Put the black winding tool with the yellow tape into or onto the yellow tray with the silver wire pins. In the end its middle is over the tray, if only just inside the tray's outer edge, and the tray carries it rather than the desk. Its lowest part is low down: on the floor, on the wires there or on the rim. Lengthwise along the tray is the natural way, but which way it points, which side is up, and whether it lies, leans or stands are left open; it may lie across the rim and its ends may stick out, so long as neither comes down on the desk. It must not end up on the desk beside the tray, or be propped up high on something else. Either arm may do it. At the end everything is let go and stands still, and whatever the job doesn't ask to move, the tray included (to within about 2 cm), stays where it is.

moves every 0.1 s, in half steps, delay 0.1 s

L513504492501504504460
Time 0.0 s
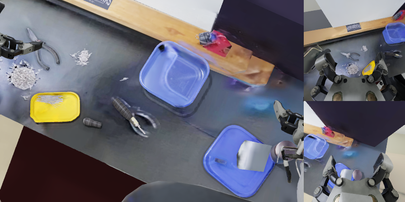C576 R590709304508556582599500490121e577706181 L429707348553555565579497438121e417697235

L524508483501510508460
L548516466500524516460e460488473
L563524454499534524460e444478469
L564530448500540532467
L564530450500544534482
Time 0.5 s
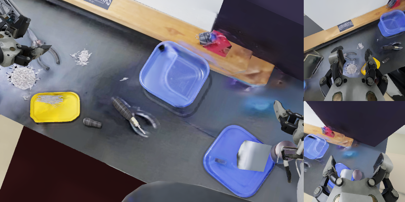C576 R590709304508556582599500490121e577706181 L439710341556562555566507425056e410694232

L563528454501546536495e443462509
L559526458503548536500e436454518
L555532455501550538500
L555530459501550538500
L554524463503550538500e441422560
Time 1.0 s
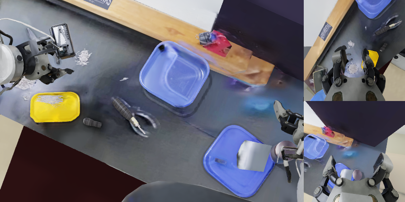C576 R590709304508556582599500490121e577706181 L455717330551579533524523406045e399685237

L552526461503550538500
L550530461503548538500
L554530463503550536500
L552530463503550536500e506428592
L548532466503548538500
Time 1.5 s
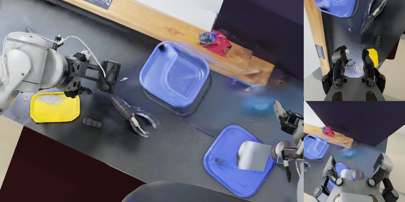C576 R590709304508556582599500490121e577706181 L468725319533593515473524407045e392668254

L550536465503546536500
L556540465502546534500
L552550467504544532500
L551556469504540530500
L539558475501524520500e567492548
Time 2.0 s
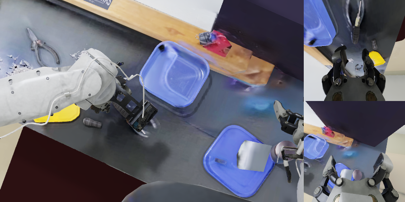C576 R590709304508556582599500490121e577706181 L482737309508599509434512426045e404658274

L528556484501512510500e548502528
L509542495501504504500
L504528498
L498514502
L498506498e505488507
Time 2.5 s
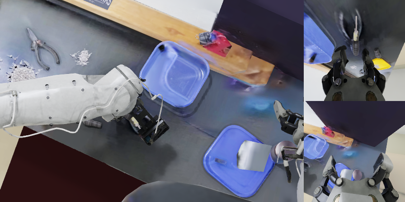C576 R590709304508556582599500490121e577706181 L487747307502600509427508432045e414659280

Le503486508
L499498504
hold
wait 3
L498506502
L498512502
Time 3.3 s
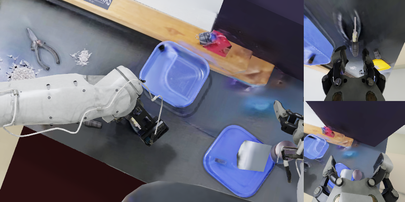C576 R590709304508556582599500490121e577706181 L486748306502600508427507432045e414657281

L498510500
L498512498e510476515
L496516501e512470519
L493508507
L495508505
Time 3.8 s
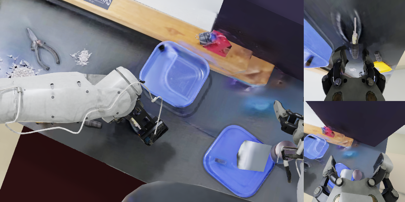C576 R590709304508556582599500490121e577706181 L486751307502600508427507432045e416654283

L498512502502500502500
L498510500e512480513
L498512496e514474514
L497510504
L497508504
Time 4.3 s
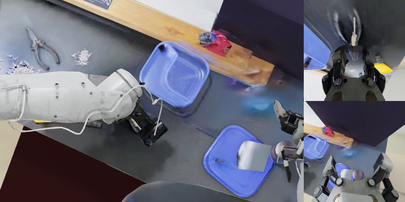C576 R590709304508556582599500490121e577706181 L486753307502600509427507432045e418652285

L498508500
L498510500e511486509
L500512498e513482510
L500500500
L500500500500500500500
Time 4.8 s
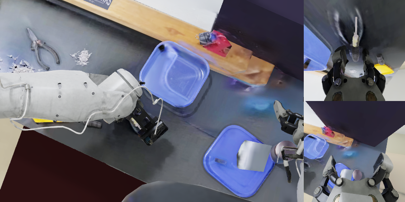C576 R590709304508556582599500490121e577706181 L486754308502600509427508432045e419651286

L499512494
L498506496
L500502498500500500460
L500502498500500500460
L500502498500500500469e507484507
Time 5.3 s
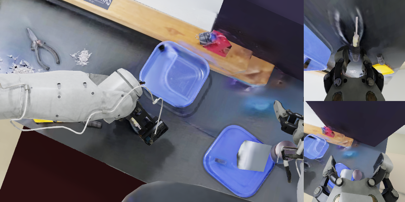C576 R590709304508556582599500490121e577706181 L486754307502600509427508432025e419651286

L499502496500500500482e507484507
L498502498500502502482
L498502498498502500482
hold
hold
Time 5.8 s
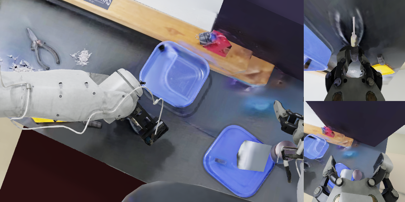C576 R590709304508556582599500490121e577706181 L487754307503600509427508432019e419649286

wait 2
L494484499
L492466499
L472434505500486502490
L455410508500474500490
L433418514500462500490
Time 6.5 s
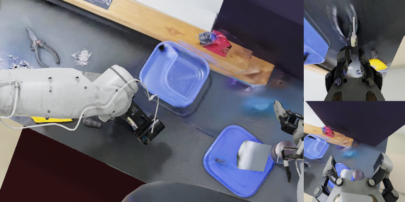C576 R590709304508556582599500490121e577706181 L482746306500600507432505427019e414645285

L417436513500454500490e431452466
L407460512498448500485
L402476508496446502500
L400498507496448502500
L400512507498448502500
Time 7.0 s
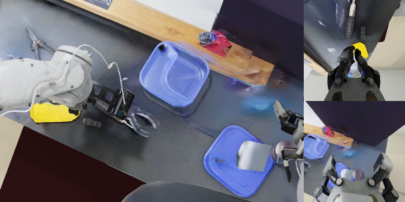C576 R590709304508556582599500490121e577706181 L459735308497600503470502405000e398637277

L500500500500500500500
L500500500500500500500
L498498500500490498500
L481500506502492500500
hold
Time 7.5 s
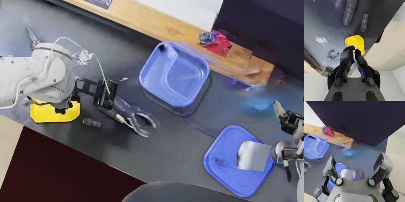C576 R590709304508556582599500490121e577706181 L451736309495600502483502401000e394636272

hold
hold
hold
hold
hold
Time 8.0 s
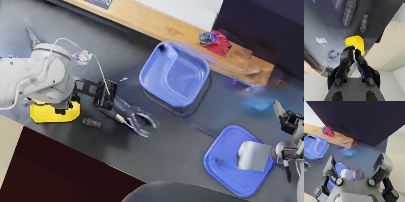C576 R590709304508556582599500490121e577706181 L451736308496600502483502401000e394636272

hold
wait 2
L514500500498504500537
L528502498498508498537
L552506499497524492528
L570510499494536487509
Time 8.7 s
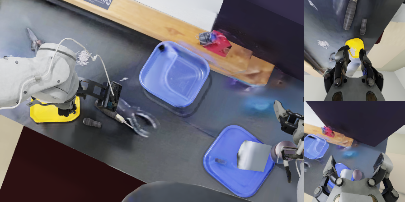C576 R590709304508556582599500490121e577706181 L456736308498600502478501402032e396636274

L576520498494540487500
L572528497494540487500
L556538495493532489500
L538544497495522493500
L518536498498510498500
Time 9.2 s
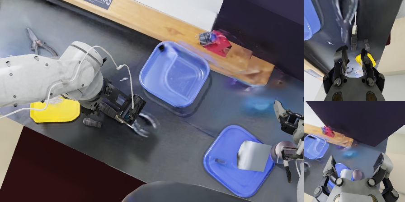C576 R590709304508556582599500490121e577706181 L473742308510599496448502415037e404640280

L505526495
L502514500
L500508498
L500504498
hold
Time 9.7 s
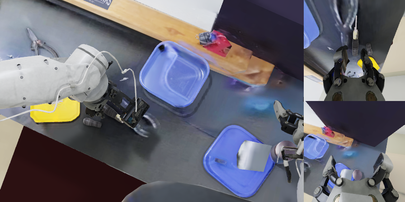C576 R590709304508556582599500490121e577706181 L474746308510599495445501416037e407643282

hold
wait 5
L500506500
L500512500500502500500
L500510498
L500512498498502500500
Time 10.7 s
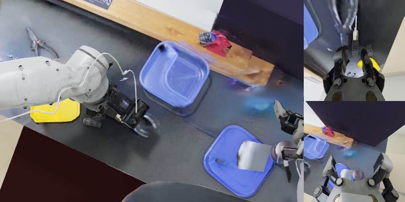C576 R590709304508556582599500490121e577706181 L475748308510599495445501417037e407644282

L500514498500504500500e513490510
L500510498e513486510
L496506502
L501510504500502500500
L500510500
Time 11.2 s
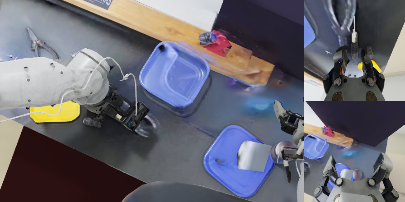C576 R590709304508556582599500490121e577706181 L475751307510599495443501418037e409643283

L500512498
L498514496500502502500e515492510
L498510496e515486510
L498506502
L501510506
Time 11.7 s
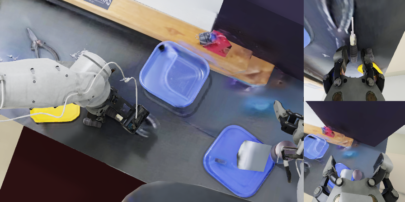C576 R590709304508556582599500490121e577706181 L474754307509599494442501419037e412643285

L500510502
L498508498
L500500500
hold
L500498500
L498496500
L500498500
L500498500500500500462
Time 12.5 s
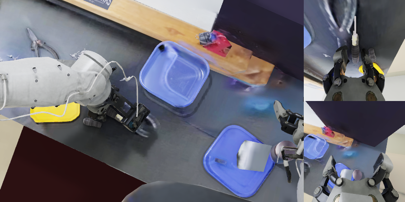C576 R590709304508556582599500490121e577706181 L475755308509599495442501418038e412643285

L500498500500500500462
L498498500500500500476
L500498500500500500481
L500498500500500500481
L500498500500500500481
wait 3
L496484501
L494468501
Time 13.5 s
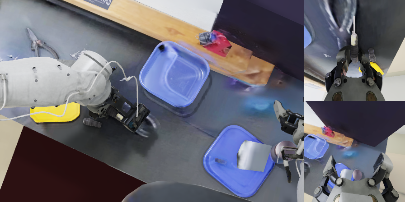C576 R590709304508556582599500490121e577706181 L475754307509599495442501418020e411642284

L472444504502486500490
L454428504502472498490
L433440509502460498490
L421456510500454500490
L412480507500452500490
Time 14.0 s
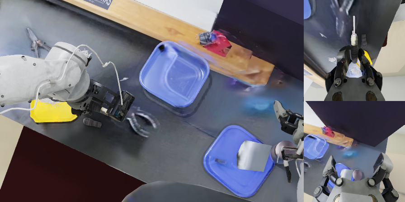C576 R590709304508556582599500490121e577706181 L463741308510599496462500408020e400635277

L410496507500452500490
L410518503498454500490
L414532505500456500490
L430546501498470500490
L447552499498482502490
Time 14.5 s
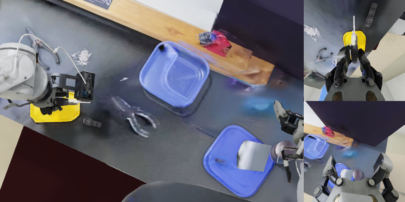C576 R590709304508556582599500490121e577706181 L442743310511599500501500400020e388634266

L469542498500492502490
L485530496
L496516499
L498508500
L498504500
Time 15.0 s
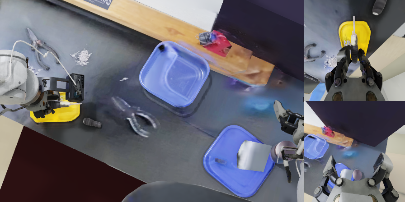C576 R590709304508556582599500490121e577706181 L436750309511599501506500400020e388636266

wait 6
L500510498498498500490
L500518498
L499514496498500500515
L498504498500500500515
L498500500500500500513
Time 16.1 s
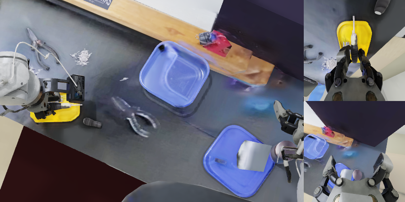C576 R590709304508556582599500490121e577706181 L436753309510599500507499400026e388637267

hold
hold
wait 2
L500486500
L500472500
L502442504502500500508
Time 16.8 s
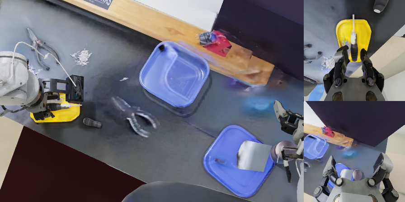C576 R590709304508556582599500490121e577706181 L435752309510600499507499400034e388636266

L502418504502500498508
L503422508502500498513
L503438508504500498510
L503466506502500498506
L502486504
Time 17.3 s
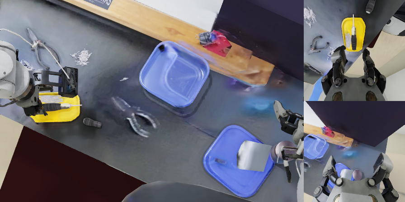C576 R590709304508556582599500490121e577706181 L434737309510599499508499400049e383632260

L502496504
L502496504
L502496504
L502496504
hold
hold
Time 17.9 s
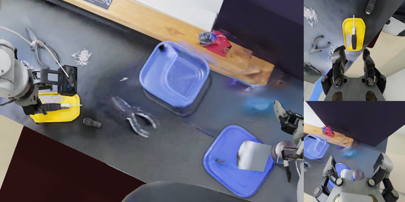C576 R590709304508556582599500490121e577706181 L435736309511599499508499400050e383632259

hold
hold
hold
hold
hold
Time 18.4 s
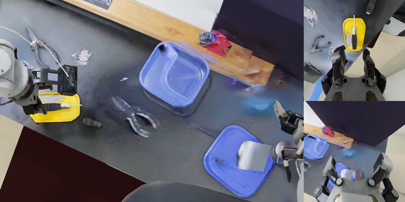C576 R590709304508556582599500490121e577706181 L435736309511599500508499400050e383631259

hold
hold
hold
hold
hold
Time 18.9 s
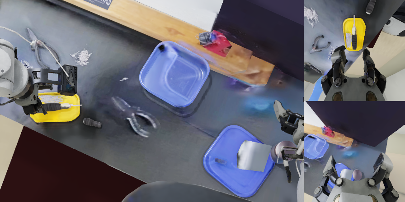C576 R590709304508556582599500490121e577706181 L435736309511599500508499400050e383631259

done
